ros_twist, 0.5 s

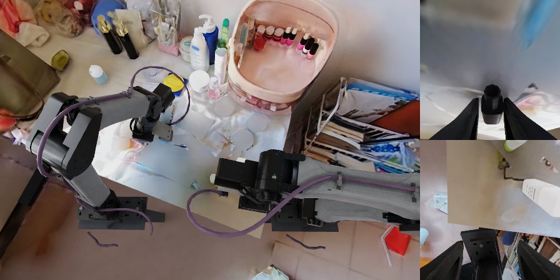R 41 -114 157, 0 0 -100, 99 -16 0, 53. L 262 241 15, 3 38 -93, -100 9 0, 25. Camera -39 -5 796, 33 0 -94, 1 -100 0

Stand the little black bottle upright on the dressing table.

right_twist: {linear: {x: 0.000, y: 0.000, z: 0.000}, angular: {x: 0.00, y: 0.00, z: 0.00}}
right_gripper: {position: 0.055}
left_twist: {linear: {x: -0.005, y: -0.016, z: 0.053}, angular: {x: -0.13, y: 0.03, z: 0.02}}
left_gripper: {position: 0.001}
